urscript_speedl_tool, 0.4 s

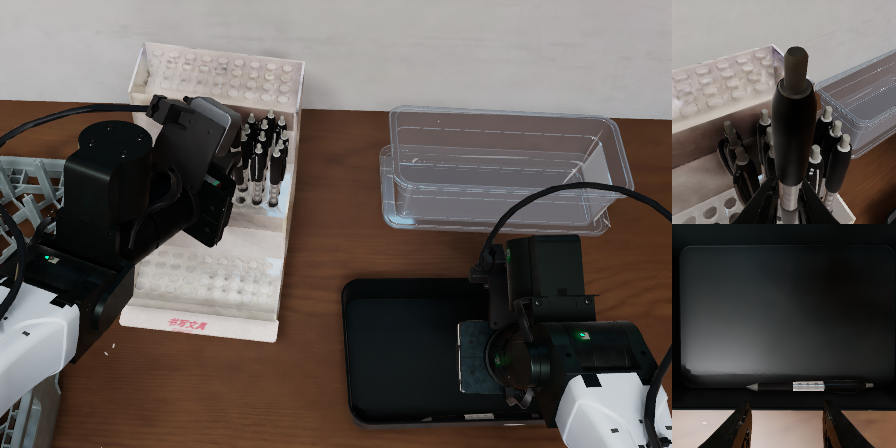R 222 723 312, -3 91 40, 100 1 5, 32. L -50 615 466, 51 33 80, 84 2 -54, 9. Camera 879, 8 84 54, 100 -9 0

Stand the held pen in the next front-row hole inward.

speedl(in_tool([-0.026, -0.004, 0.068, -0.18, -0.54, 1.28]), a=5) # right
rq_move(165) # right
speedl(in_tool([-0.067, -0.003, 0.039, -0.02, -0.16, -0.04]), a=5) # left
rq_move(255) # left
